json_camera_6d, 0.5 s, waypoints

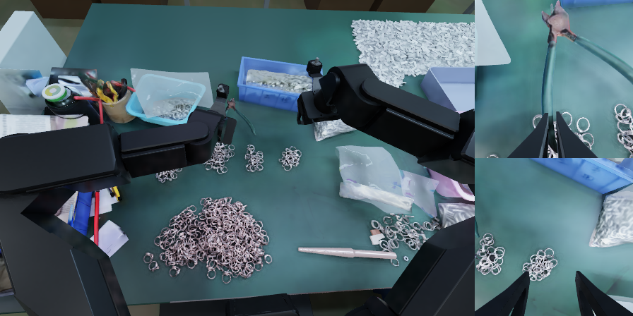R 186 -103 575, -12 24 96, 97 -17 16, 47. L -52 -82 632, 7 -7 99, 96 26 -5, 7. Base. Camera 583, 6 -47 -88
{"right": {"position": [0.186, -0.103, 0.575], "rotation": [-0.205, -0.955, 0.213, 0.972, -0.173, 0.162], "gripper": 0.047}, "left": {"position": [-0.052, -0.082, 0.632], "rotation": [0.254, -0.963, -0.086, 0.964, 0.259, -0.053], "gripper": 0.007}, "base": [0.000, 0.000, 0.000]}

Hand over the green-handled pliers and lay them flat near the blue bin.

{"right": {"position": [0.223, -0.102, 0.573], "rotation": [-0.211, -0.956, 0.201, 0.969, -0.178, 0.171], "gripper": 0.048}, "left": {"position": [-0.062, -0.099, 0.663], "rotation": [0.213, -0.975, -0.061, 0.976, 0.215, -0.043], "gripper": 0.000}, "base": [0.000, 0.000, -0.001]}
